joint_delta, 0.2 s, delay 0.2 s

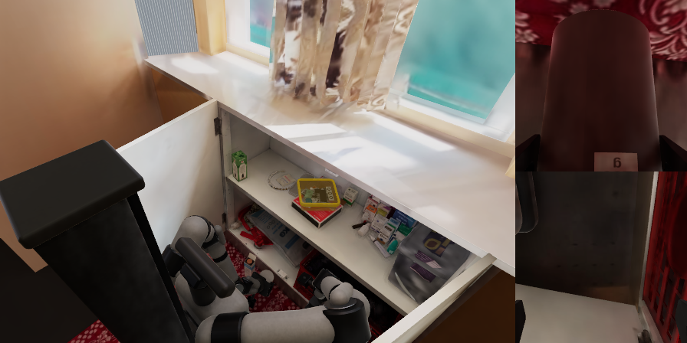R joints -110 40 -125 -109 49 27 -28, 319 -185 -109, 4 0 -100, 100 -1 4, 89. L joints -33 23 -107 -67 -83 39 -43, 364 126 -413, 66 13 -74, -19 98 0, 66. Camera -156 -319 934, 53 52 -67, 71 -71 1

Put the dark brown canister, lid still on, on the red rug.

L527479516547496492518493
